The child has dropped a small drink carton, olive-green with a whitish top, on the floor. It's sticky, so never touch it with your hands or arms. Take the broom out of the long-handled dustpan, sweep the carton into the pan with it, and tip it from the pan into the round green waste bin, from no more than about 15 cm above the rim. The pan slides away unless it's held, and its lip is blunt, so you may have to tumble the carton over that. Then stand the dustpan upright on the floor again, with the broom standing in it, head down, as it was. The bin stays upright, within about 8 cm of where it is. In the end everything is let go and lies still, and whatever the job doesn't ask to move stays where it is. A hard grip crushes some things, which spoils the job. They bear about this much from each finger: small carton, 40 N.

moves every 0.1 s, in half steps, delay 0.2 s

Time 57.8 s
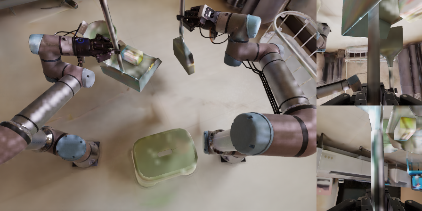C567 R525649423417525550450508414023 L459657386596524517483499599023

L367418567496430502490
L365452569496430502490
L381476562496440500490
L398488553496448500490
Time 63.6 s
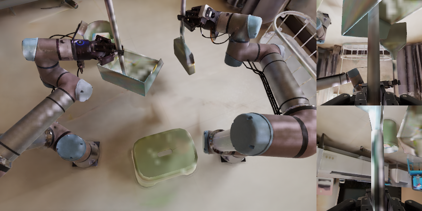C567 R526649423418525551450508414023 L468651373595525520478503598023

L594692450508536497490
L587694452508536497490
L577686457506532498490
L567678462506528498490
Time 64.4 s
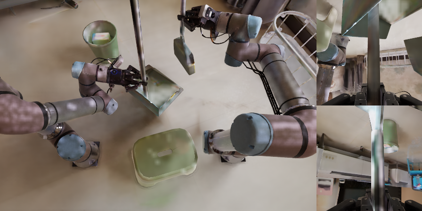C567 R526649423418525551450508414023 L490694363597522495506497600023

R485500483500496500490 L502564494
R470502464500490500490 L500540496
R445504432500482500490 L500522496500500500527
R424504405500472500490 L498512498500500500527
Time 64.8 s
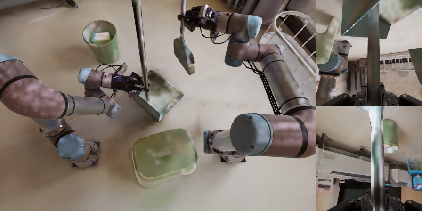C567 R526649422417525550450508414023 L491706362597522493508496600023

R404510379500468500490 L498506498500500500527
R391514362500464500490 L500502500500500500527
R382526354500468500490 L482498501498500500526
R378538351500474500490 L464490504500500500511
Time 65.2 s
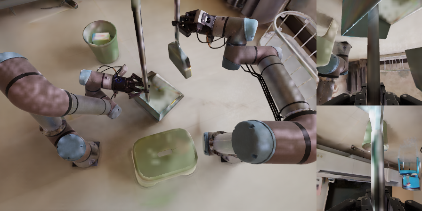C567 R517649412413525542458508409023 L491708361597522493509496600032

R383552360500484500490 L431482505
R389562370500494500490 L407474508
R405560391 L389468508
R422554410500502500490 L379466508
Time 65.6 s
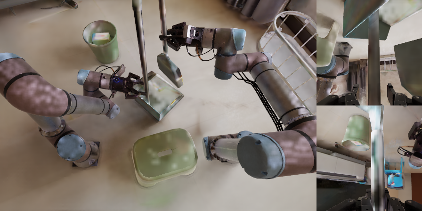C567 R503654395409526532469508405023 L487708361597522492509496600050

R446538440 L389468506
R466526464 L401472505
R481514481 L432478503
R491508489 L456484503
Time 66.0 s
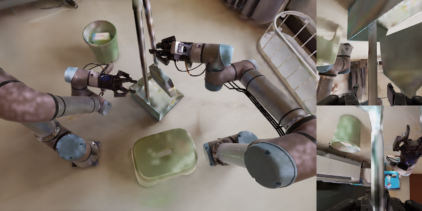C567 R493660384409526532469508405023 L474704363597523492509496600050

R496504496 L476490502
R498504498 L488492501
L494494500
L496496500
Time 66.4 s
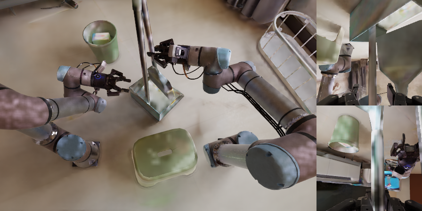C567 R492661382409526533468508405023 L467703363597522492509496600050

L498496500
hold
hold
hold
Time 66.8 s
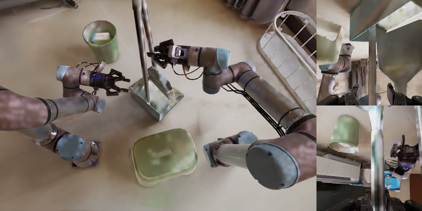C567 R492661382409526532468508405023 L467702363597522492509496600050

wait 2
R496520494500502500490
R495540488
R491570479500504502490
R488594471498504504490
R490598475
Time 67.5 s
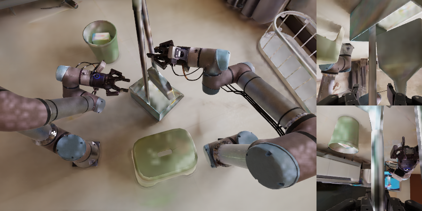C567 R491663382409526533468508406023 L467702363597522493509496600050

R491598479
R495582488
R497568492
R498546496
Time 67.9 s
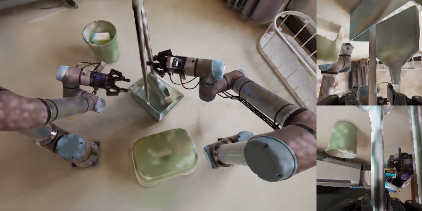C567 R490674379409525534467507406023 L467702363597522493509496600050

R500530496
R500516498500502500528
R500510498500502500528
R500506500500502500528
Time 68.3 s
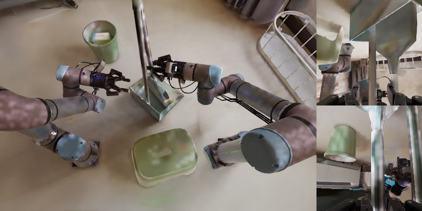C567 R490681378409524534466506406023 L467702363597522493509496600050

R498504500500500500528
R523496490500500500517
R547488481
R587476466
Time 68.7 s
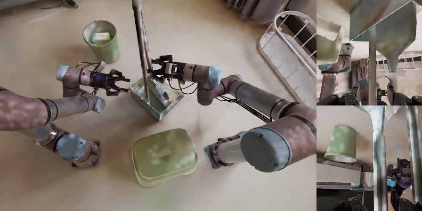C567 R490682378409524535466506406050 L467702363597522493509496600050

R617466454
R622466452
R617468454
R585476466
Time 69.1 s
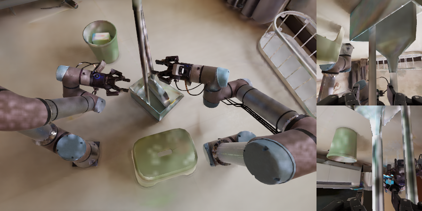C567 R499680375409525535466506406051 L467702363597522492509496600050

R554484478
R529490488
R515496493
R506498496
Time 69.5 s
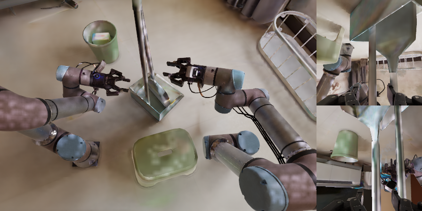C567 R510676370409525535466506406051 L467702363597522492509496600050

hold
hold
hold
hold
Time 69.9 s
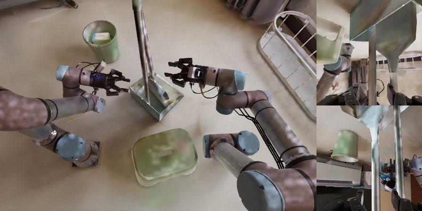C567 R511676370409524535466506406051 L467702363597522492509496600050

hold
hold
hold
hold
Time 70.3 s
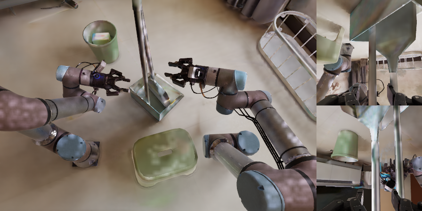C567 R511676370409524535466506406051 L467702363597522492509496600050

hold
hold
hold
hold
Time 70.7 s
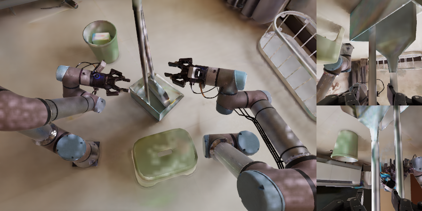C567 R511676370409524534466506406051 L467702363597522492509496600050

hold
hold
hold
hold
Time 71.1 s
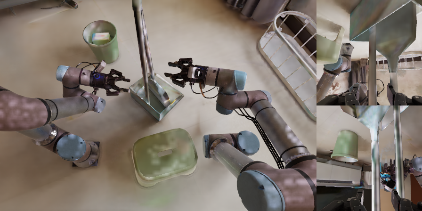C567 R511676370409524535466506406051 L467702363597522492509496600050

done
